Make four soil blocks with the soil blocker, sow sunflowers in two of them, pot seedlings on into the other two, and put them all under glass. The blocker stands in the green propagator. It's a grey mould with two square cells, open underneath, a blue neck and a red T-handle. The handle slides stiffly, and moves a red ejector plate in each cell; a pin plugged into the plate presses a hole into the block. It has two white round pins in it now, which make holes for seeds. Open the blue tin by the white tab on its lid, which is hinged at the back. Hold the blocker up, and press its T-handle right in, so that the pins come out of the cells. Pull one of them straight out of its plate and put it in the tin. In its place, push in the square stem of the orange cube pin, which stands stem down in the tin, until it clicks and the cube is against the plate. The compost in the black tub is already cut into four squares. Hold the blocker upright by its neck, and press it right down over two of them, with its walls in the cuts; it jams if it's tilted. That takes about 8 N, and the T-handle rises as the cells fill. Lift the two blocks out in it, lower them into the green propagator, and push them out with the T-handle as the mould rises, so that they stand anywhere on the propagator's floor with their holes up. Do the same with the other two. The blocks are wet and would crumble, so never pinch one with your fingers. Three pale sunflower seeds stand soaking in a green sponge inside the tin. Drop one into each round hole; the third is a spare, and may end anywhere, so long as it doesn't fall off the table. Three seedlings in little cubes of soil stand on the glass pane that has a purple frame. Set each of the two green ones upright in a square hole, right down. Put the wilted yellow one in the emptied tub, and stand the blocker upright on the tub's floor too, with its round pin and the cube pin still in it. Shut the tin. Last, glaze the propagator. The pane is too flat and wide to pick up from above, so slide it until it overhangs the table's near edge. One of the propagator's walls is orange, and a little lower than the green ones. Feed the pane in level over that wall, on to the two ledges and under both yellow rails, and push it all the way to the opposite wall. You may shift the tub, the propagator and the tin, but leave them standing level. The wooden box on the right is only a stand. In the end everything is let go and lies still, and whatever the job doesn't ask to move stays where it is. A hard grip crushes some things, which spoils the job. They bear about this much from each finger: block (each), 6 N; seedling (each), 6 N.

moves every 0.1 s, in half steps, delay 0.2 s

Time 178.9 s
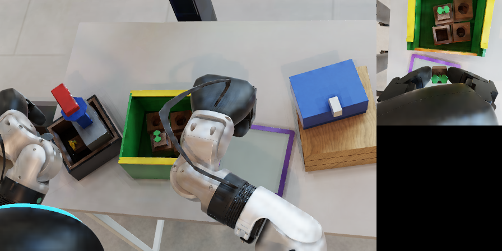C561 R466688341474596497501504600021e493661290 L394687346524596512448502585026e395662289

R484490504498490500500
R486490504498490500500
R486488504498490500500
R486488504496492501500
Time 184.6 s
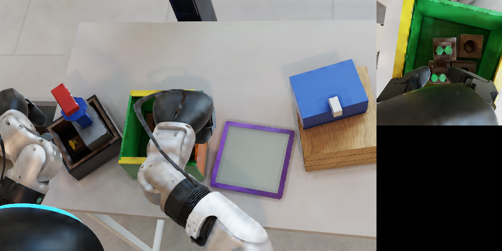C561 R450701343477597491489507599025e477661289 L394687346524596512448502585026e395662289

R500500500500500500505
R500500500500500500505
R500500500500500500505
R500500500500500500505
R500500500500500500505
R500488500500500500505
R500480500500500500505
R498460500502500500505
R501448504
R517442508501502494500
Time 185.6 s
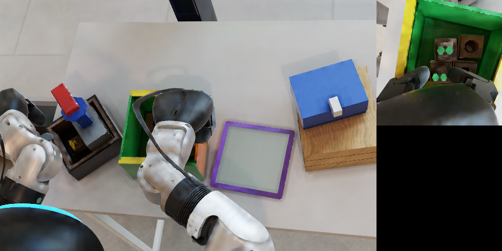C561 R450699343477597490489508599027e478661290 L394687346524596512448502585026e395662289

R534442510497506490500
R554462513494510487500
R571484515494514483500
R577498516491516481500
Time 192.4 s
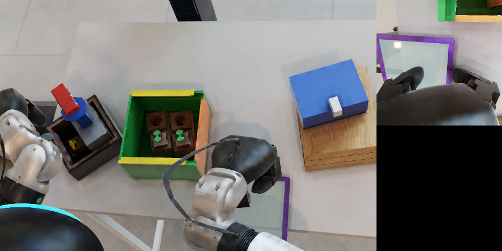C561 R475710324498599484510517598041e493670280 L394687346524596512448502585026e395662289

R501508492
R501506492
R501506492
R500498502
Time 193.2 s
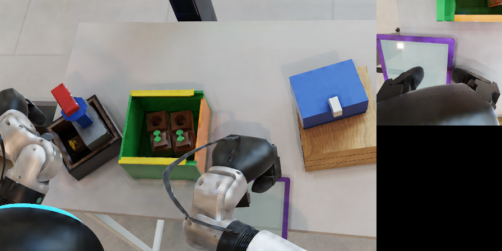C561 R476709324497598480511520597041e494669280 L394687346524596512448502585026e395662289

R523448461509486523500e570504454
R518462455508486527500e562516435
R509460464518490532500
R508456473529494534500
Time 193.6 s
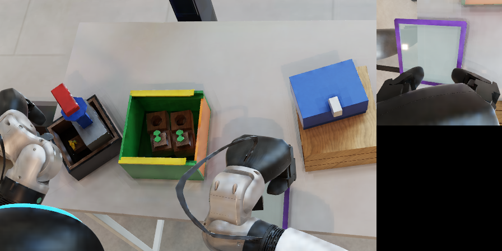C561 R481703318491597478507523597041e504666278 L394687346524596512448502585026e395662289

R510462466534500540500
R504460473536504540500
R504462481540510539500
R506462487539514537500e490504396
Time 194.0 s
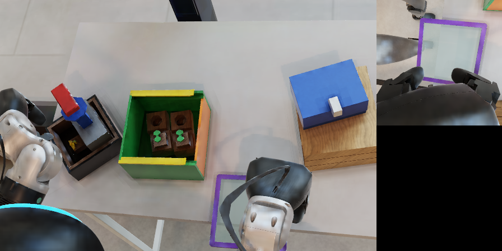C561 R483699310471595488502513599041e510669262 L394687346524596512448502585026e395662289

R510464486539516535500
R511464490539518533500
R513466492537520531500
R513466492537522531500
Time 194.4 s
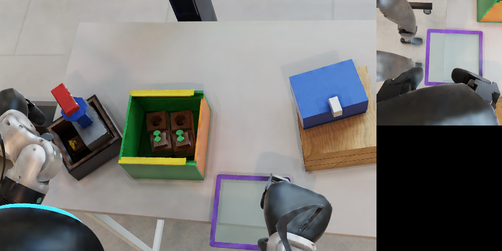C561 R484696304451587508511497599041e509670242 L394687346524596512448502585026e395662289

R515468490533524532500
R515468488531526532500
R517468490527528533500
R516470488523528533500
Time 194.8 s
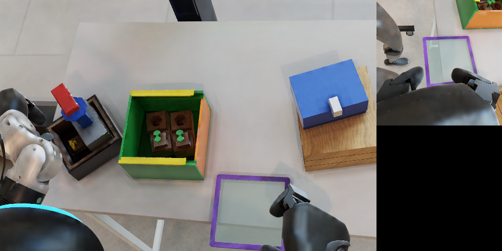C561 R486693301438573530527484595041e503667228 L394687346524596512448502585026e395662289

R516472486519530534500
R516476484513530535500
R516476484509530535500
R516474486505530536500
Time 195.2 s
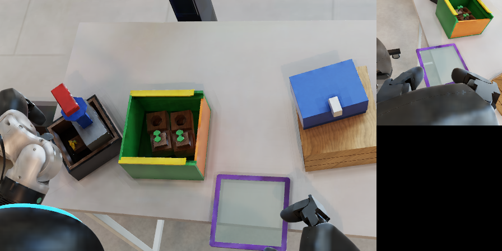C561 R489689298432556548547482586041e497663221 L394687346524596512448502585026e395662289

R514472486501530536500
R512472486497530537500
R508476485491528538500e458496492
R508476485489528538500
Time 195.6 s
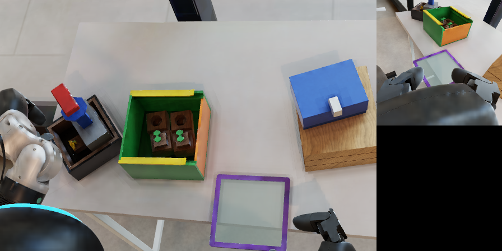C561 R492686295433541561565493576041e490662217 L394687346524596512448502585026e395662289

R508486483489524538500
R502488488489516524500
R501486490487516524500e663434496
R499486492484518528500e674430503
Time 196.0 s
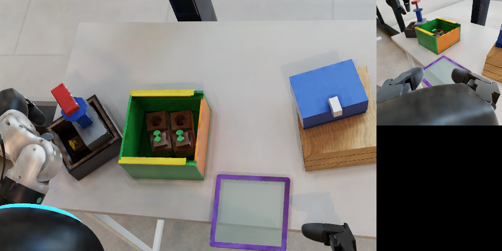C561 R494684293435531570575513564041e487661217 L394687346524596512448502585026e395662289

R490494485476526548500
R498504488479536551500
R503506494482530543500
R508514497483528539500
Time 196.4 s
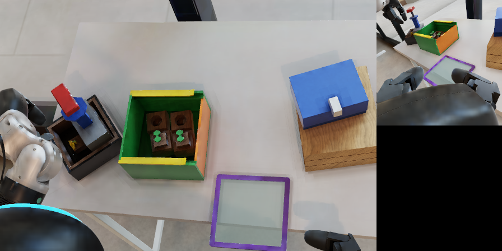C561 R494683291437528573578531555041e507653217 L394687346524596512448502585026e395662289

R512524498483526539500
R518530502487528538500e501508506
R521532503489528538500e501508506
R527534504495532537500
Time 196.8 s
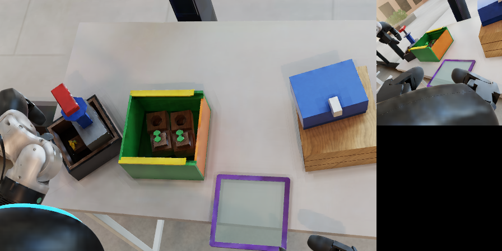C561 R495686291444520580575553539041e506655218 L394687346524596512448502585026e395662289

R527534506499532536500
R531534508501534536500
R533534508501532536500
R533534506501532536500
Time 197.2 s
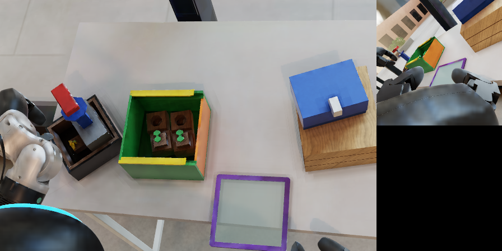C561 R499691293454512588569567527041e505658219 L394687346524596512448502585026e395662289

R533534506503534536500
R531534504503534536500
R529534502503534536500
R524534497505534534500
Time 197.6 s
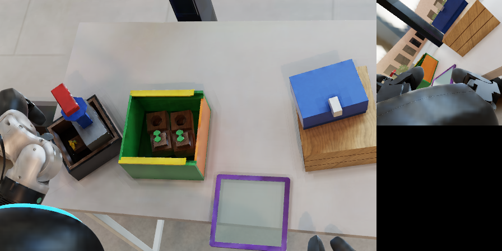C561 R504697295473500596555582515041e502662221 L394687346524596512448502585026e395662289

R522534495505534534500
R521534491507534533500
R521534491507532535500
R513536490507532535500
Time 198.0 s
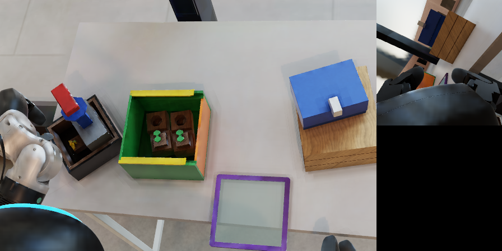C561 R508703296493493599540591509041e498665223 L394687346524596512448502585026e395662289

R505536491505532538500e461520513
R478530499501522536500e452522515
R458522504498512531500
R452514504497502523500
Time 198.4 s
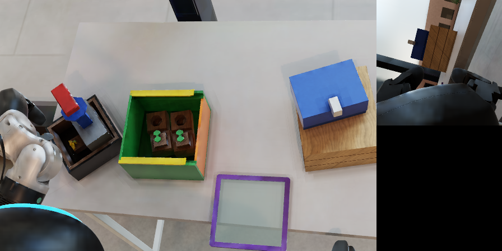C561 R509709295514489598522597508041e493668225 L394687346524596512448502585026e395662289

R456510506496500519500
R461506507496496515500
R465504507498496512500e471506510
R468502504497498510500e469506510
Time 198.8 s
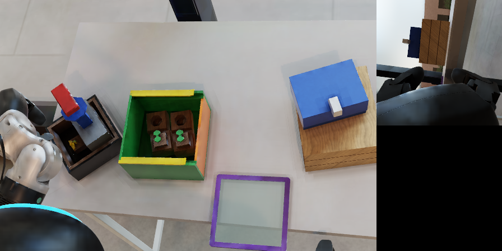C561 R503711296518492598511599506041e488670227 L394687346524596512448502585026e395662289

R476502501499496506500
R482502500499496504500
R478500503499496506500
R476500503499498506500
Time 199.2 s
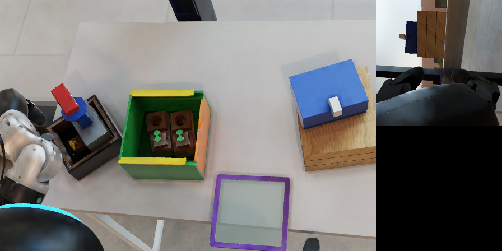C561 R498712297518494598505600505041e483671228 L394687346524596512448502585026e395662289

R478502503497496506500e479504509
R484500504e483502508
R490498499
R496498499
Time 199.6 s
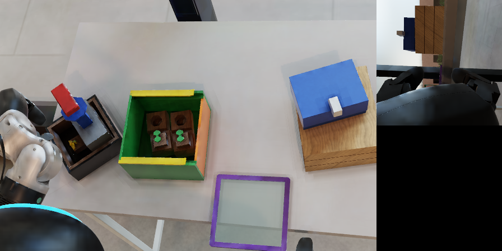C561 R496712297517495598503600504041e481671229 L394687346524596512448502585026e395662289

R494498499
R494498499
R494498499
R496498499
